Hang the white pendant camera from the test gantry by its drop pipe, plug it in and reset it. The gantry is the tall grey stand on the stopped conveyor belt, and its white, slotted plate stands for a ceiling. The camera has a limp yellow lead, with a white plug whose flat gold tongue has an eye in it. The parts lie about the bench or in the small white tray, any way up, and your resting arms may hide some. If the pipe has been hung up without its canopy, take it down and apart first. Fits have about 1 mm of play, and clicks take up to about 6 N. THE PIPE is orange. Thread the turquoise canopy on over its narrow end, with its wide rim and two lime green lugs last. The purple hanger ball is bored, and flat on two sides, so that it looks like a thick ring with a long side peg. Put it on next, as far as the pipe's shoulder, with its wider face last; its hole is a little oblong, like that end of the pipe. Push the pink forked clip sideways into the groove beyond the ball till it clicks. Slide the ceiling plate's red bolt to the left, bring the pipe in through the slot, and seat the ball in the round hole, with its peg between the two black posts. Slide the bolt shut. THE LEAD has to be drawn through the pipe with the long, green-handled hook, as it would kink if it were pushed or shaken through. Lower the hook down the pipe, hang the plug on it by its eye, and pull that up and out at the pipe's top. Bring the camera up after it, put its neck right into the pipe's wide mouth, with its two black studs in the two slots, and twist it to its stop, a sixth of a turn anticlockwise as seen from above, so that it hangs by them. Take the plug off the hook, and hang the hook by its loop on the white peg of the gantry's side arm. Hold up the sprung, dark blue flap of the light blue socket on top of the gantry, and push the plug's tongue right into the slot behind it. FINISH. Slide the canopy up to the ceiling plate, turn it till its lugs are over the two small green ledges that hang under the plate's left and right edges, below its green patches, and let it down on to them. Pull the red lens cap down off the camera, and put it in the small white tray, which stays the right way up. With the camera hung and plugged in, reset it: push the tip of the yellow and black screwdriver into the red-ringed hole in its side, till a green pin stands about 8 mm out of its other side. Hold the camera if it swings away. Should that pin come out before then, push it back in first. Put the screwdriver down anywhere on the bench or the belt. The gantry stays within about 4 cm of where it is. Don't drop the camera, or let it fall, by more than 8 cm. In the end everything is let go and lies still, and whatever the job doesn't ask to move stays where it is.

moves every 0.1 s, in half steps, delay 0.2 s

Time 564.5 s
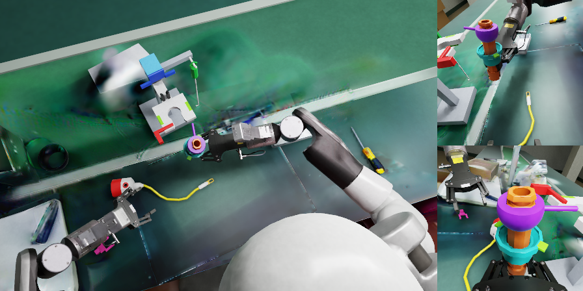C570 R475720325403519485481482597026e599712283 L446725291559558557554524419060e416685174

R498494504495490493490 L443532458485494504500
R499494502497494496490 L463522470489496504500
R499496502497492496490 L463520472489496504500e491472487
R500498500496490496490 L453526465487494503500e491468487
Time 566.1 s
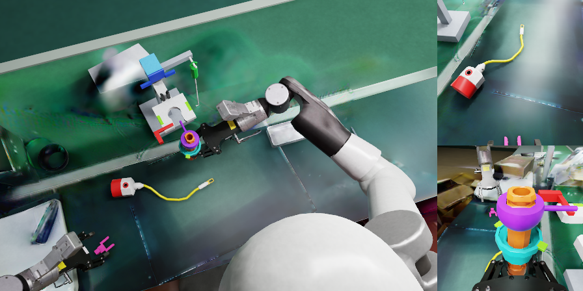C570 R474717324414528456454498589026e591703301 L412744264547577543563504423060e412670167

R490498520498498499490 L471516477492498503500
R491496513e493478523 L478514482493498501500
R491496513e499476524 L482512487
R497500514 L488510489496498500500e494488504
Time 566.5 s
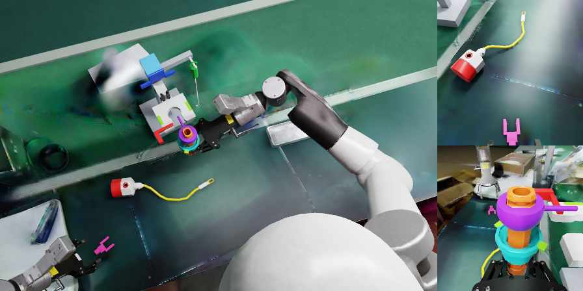C570 R472717327415529455453499588026e589701305 L406746260545580540565502424060e412669167

R496500512 L489508490e494486504
R497500510 L485506490
R495498509498498499490e496482516 L487506491497498501500
R495498506e497480519 L489508490
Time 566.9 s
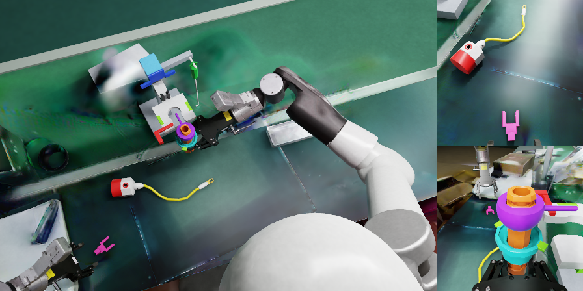C570 R472717329416529455453499588026e589698308 L404748258545581538565500424060e411668167

R498498513 L490506493
R500500509 L494504495
R500500504
hold
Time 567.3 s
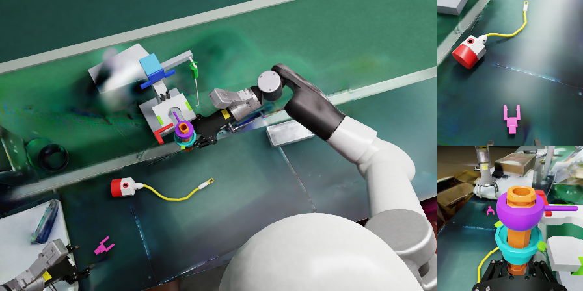C570 R471717329416529454452500587026e588696310 L402749257544581538566499425060e411668168

hold
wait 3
R495498513501500498490 L504510504499500502473
R492498525500500496490 L509518509499500502473
R485496530 L512520511500500500482
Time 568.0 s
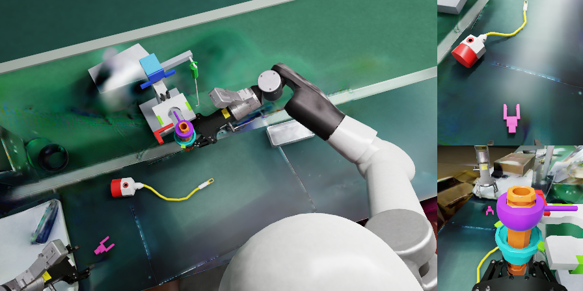C570 R471717330416529454452500588026e587695310 L402749256544582538566499425056e411668168

R483498529 L512520511
R482498527e476476521 L510522512
R483498525e478474522 L509522509
R492498521 L505512507
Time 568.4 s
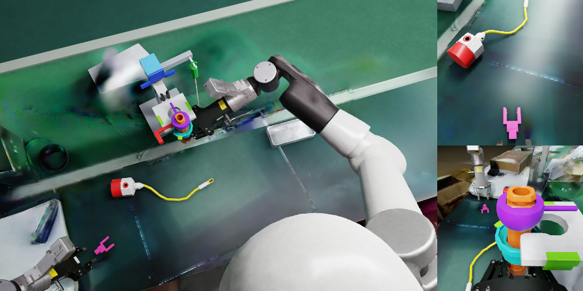C570 R468717336417530454452501588026e582694313 L404753258544582537566499424034e411671169

R490498515 L504510504e495496509
R488500514 L504512506e495494509
R488498514 L504510504
R493498510e491480513 L504506506
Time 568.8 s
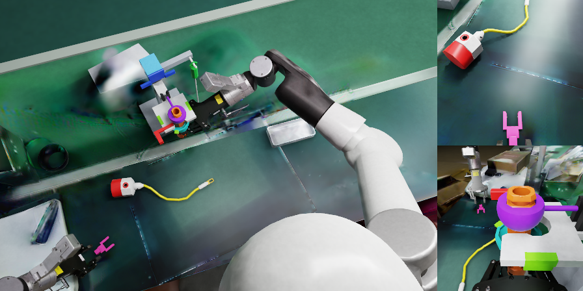C570 R466717340417531454452501588026e579690316 L405756259544582537566499425034e411672170

R494504508e494480512 L506508505
R498510513 L504510504
R495510509 L504512504
R494508504 L504512504
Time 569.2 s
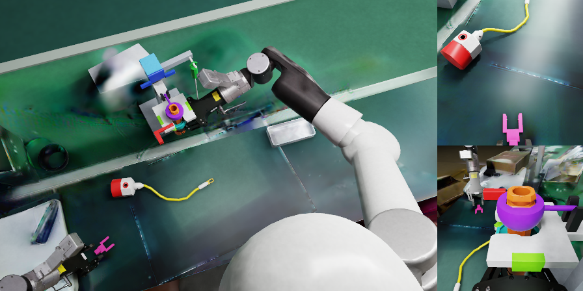C570 R465718342417531454452501588026e576688317 L406758260544582537566499424033e411672171

R496506503 L503506504
R498502499
hold
hold
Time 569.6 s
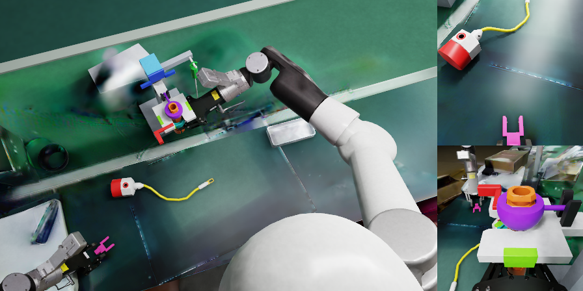C570 R464719343417531454452501588026e575688318 L407759261544582537566499424033e411673172

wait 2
L500500500499500502466
L500500500499502502466
L502500501500502500479
L502500501500500500489
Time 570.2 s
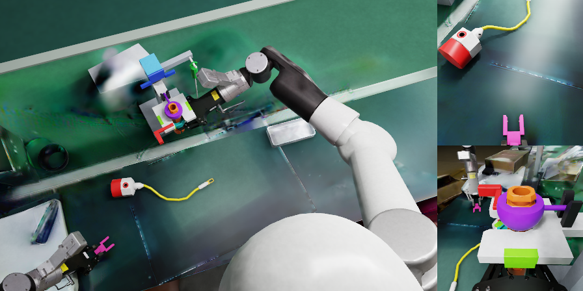C570 R464719343417531454452501588026e575688318 L407760261543582537566499425017e411673172

L501500498500500500489
L501500498500500500489
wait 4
L504456506
L507412513
L517400542
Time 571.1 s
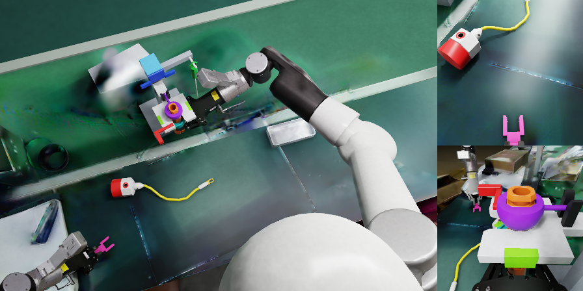C570 R464719343417531454452501588026e575688318 L407759261544582537566499425012e411673172

L530414565
L543422580
L544422582504500500490
L544420582
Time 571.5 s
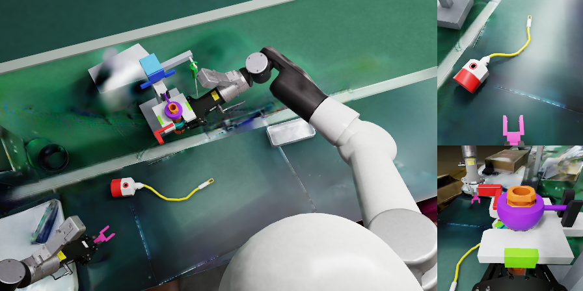C570 R464719343417531454452501588026e575688318 L412742269543583536566498425012e409670173

L543422580504500502490
L545420583e486496563
L546422582502500501490e485486569
L543422580
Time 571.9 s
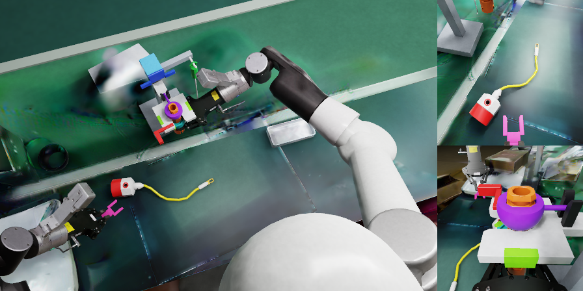C570 R464719343417531454452501588026e575688318 L421727285543582537567499426012e408672183

L545422579
L544424581504500500490
L544424581e495466580
L547428580e500454585
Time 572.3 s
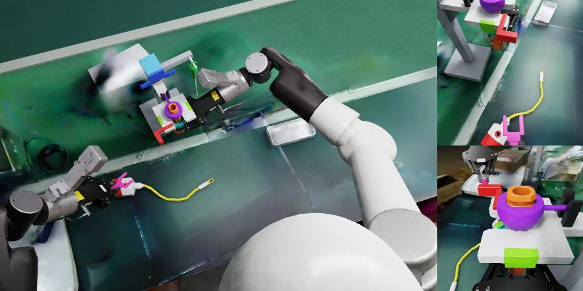C570 R464719343417531454452501588026e575688318 L430713300542582538568499426012e406670198

L544430581501502503490
L544442572501506503490
L540456563499506502490
L534466553500506500490
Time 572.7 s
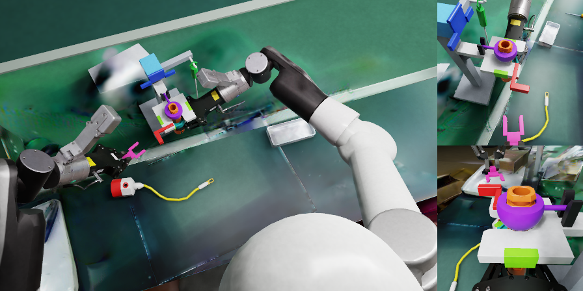C570 R464719343417531454452501588026e575688318 L439699315543582538567499426012e406664214

L524476537e507458535
L521488529e503458524
L514494525498502504490
L520494523
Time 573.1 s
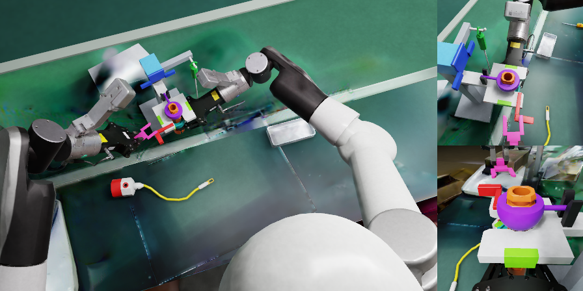C570 R464719343417531454452501588026e575688318 L446694324545582536564499423012e409658225

L517494520
L513496518
L510498516e503472508
L507498513e502466505
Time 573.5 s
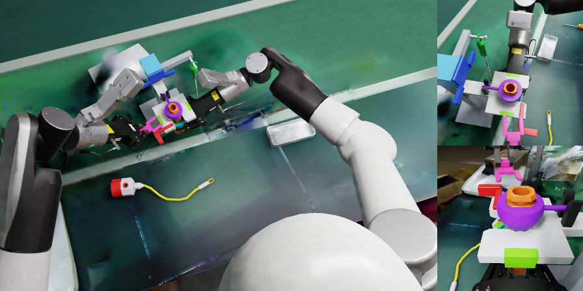C570 R464719343417531454452501588026e575688318 L450693328545582535563499423012e411654229

L502496510
L505496512502502501490
L510498512
L505498507e502480505
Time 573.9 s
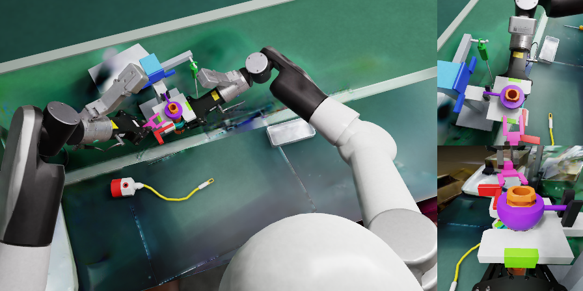C570 R464719343417531454452501588026e575688318 L451693331544582535563499423012e411651231

L503498504e501480503
L494498504
L495498502
hold
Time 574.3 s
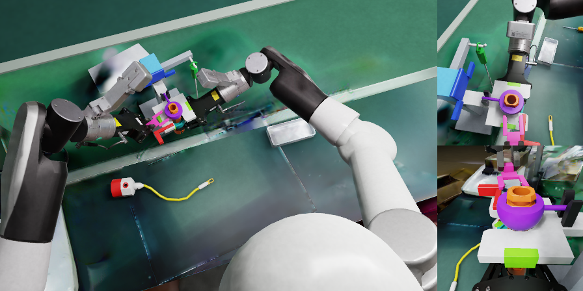C570 R464719343417531454452501588026e575688318 L453693332545582535562499422012e412649232

hold
hold
L505496503
L508494506502500501490
L510494507504500502490
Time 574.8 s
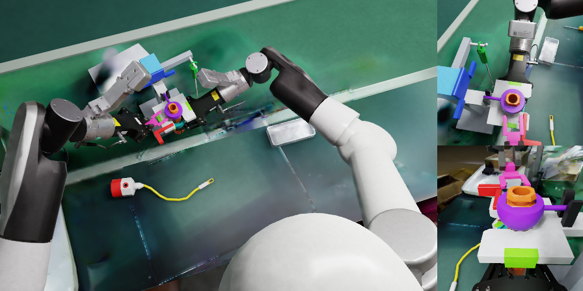C570 R464719343417531454452501588026e575688318 L453693332545582535563499422012e412648232

L512496508
Re504486509 L514500507e504486506
Re504482509 L512502506e505484507
R503500504 L505504507
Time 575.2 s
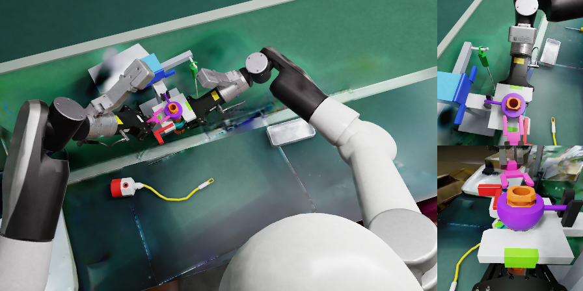C570 R464719343417530454452501588026e575687318 L454692333544582536563501422012e412648232

L509502509
L510502507
L510502507
L511502510
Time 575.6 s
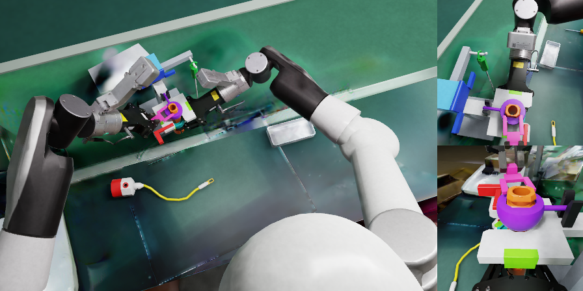C570 R464719343417531454452501588026e575686319 L456692335544582536563501422012e413646234

L511500510
Re504484509 L512500511e508486511
Re504482509 L514502512e508486511
R500500500500500500490 L500500500500500500490
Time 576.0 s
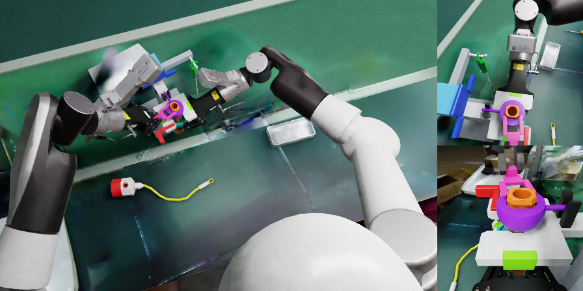C570 R464719343417530454452501588026e575685319 L458692336545582536563500422012e414646235

R500500500 L500500500
hold
hold
hold
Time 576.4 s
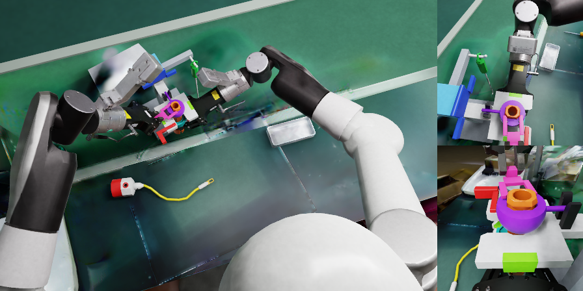C570 R464719343417531454452501588026e576683320 L458692336545582536563499422012e414645235

L498500499
L494500495
L491500491
L493500492
L497500496
hold
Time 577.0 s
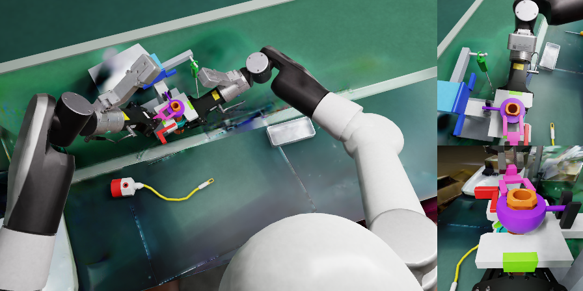C570 R464719343417530454452501588026e576683320 L457692335545582536563500422012e414645234

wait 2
R502500501502498496490 L500502496
R504500500505498494490 L499504493499498502490
R506500501506498492490 L499504493499496502490
R509502500506498492490 L499504493499496502490
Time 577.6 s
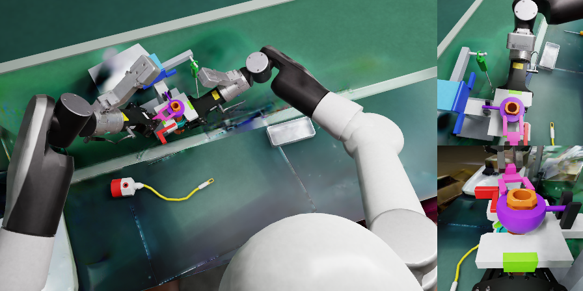C570 R465719343417531454452501587026e576683320 L457691334544582536563500423012e413645234

R506502501504498493490 L500502496
hold
hold
hold
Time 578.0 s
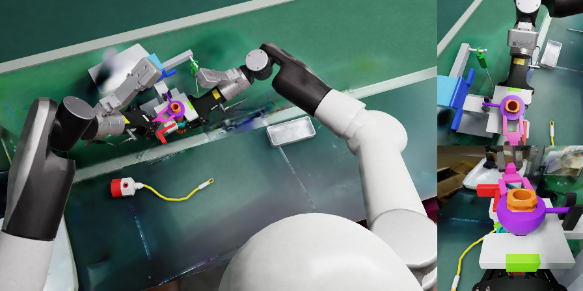C570 R466719343419536454451500587026e577681321 L457692333543583537565500424012e413645233

hold
hold
hold
hold
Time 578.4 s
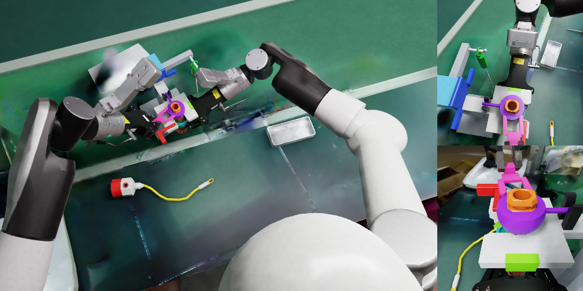C570 R466719344419536454451501587026e577681321 L457692333543583537565500424012e413645233

L504500504
L509502509
L507502508502498501490
L505500507
L510500507
L509500505
L508500506
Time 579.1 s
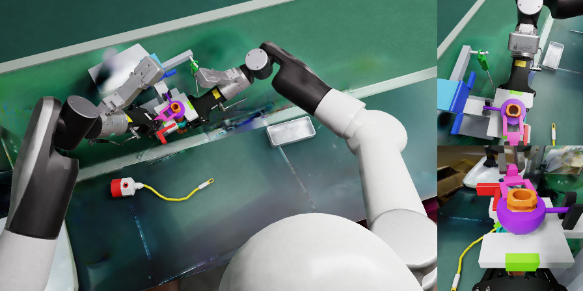C570 R466719344419537454451501587026e577681321 L458692335542582538566501425012e413645234

L509500509
L507500508
hold
hold
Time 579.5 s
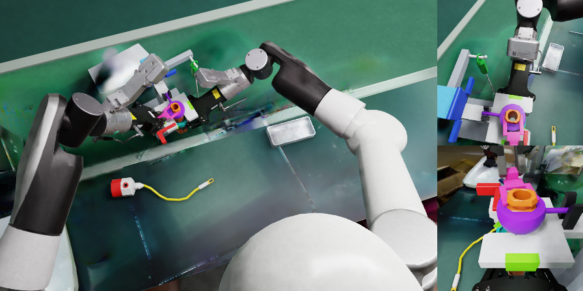C570 R466719344419537454451501587026e577681321 L460692336542582538565501424012e414645235

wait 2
L504500502
L506500505
L510500507
L511500510
L511500510
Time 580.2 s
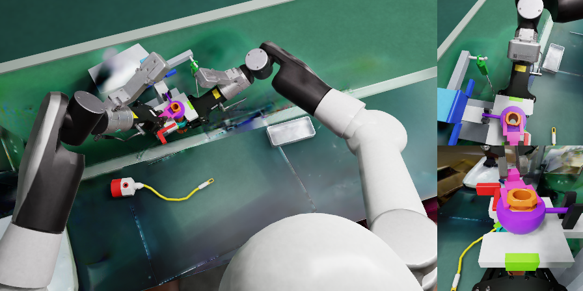C570 R466719344419537454451501587026e577681321 L461692337542583538566501425012e415645236

L512500508
L506500505
L503500504
L500500500
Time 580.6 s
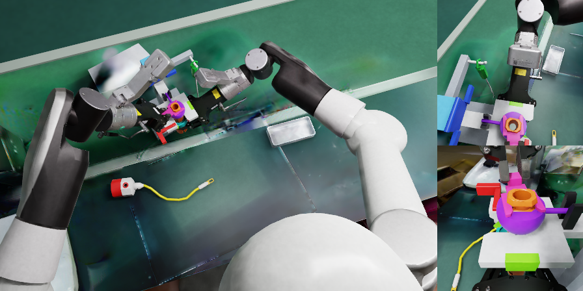C570 R466719344419537454451501587026e577681321 L462692338542583538566501425012e416645238

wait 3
L500500500500500500520
L500500500500500500520
L500500500500500500516
hold
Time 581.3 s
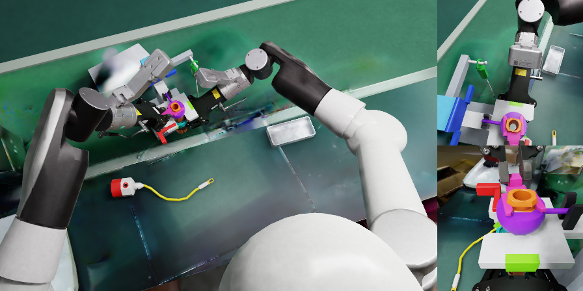C570 R466719343419537454451501587026e577681321 L462692338542583538566501425021e416645238

hold
hold
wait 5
R500500500500500500540 L488482480507496499492
R500500500500500500540 L476464459515492496492
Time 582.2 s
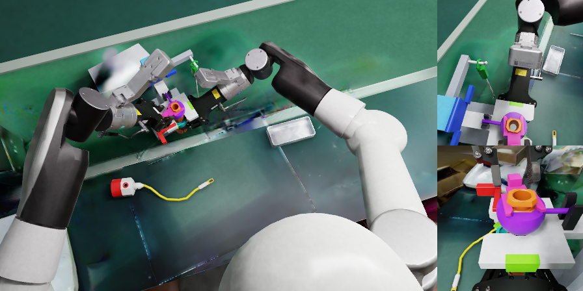C570 R466719343419537454450501587026e577681321 L462692338542582538566501425030e415646237

R500502500500500500538 L478472469513492497494
R500502500500500500519 L485500468517490497500
R500502500500500500506 L492516458529486497500
L488524449530482493500
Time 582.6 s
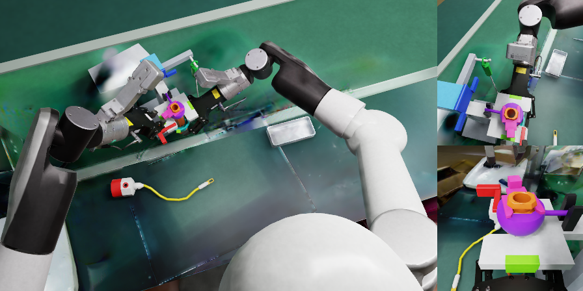C570 R466718343419536454450500587065e577681321 L459688333541578547569507428023e410649227

Re504488506 L493524452530482490500
Re504486506 L496522460530480490500
R504504504 L497524465528478489500
L501522471527478487500
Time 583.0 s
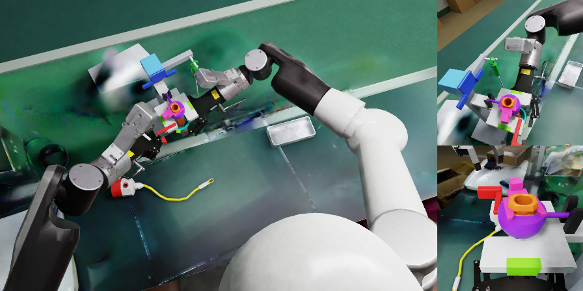C570 R465718343419536453450501587068e577680321 L457690325536563569579519441023e405662208

L503522477523478485500
R500502500 L506522483522476484500
L509520487522476484500
L513520488522476484500
